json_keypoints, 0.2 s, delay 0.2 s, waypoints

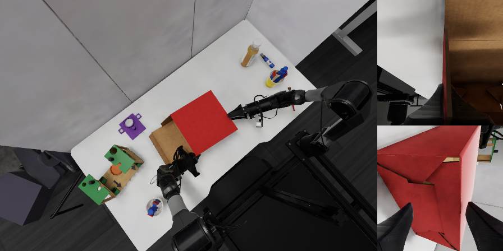R 318 -95 103, 35 84 -41, 17 38 91, 69. L 279 143 79, -7 -68 -73, 99 -10 1, 2. Camera 280 197 948, 15 -13 -98, -62 -78 1
{"right": {"points": [276.7, -196.5, 152.0, 310.9, -111.9, 62.3, 325.6, -78.7, 143.0]}, "left": {"points": [287.3, 224.6, 165.8, 290.6, 141.5, 78.6, 268.2, 143.8, 78.4]}}

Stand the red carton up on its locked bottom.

{"right": {"points": [278.8, -198.6, 155.1, 314.8, -114.0, 66.1, 329.4, -81.3, 147.5]}, "left": {"points": [288.2, 225.7, 165.3, 290.0, 142.1, 78.6, 270.1, 144.2, 78.5]}}
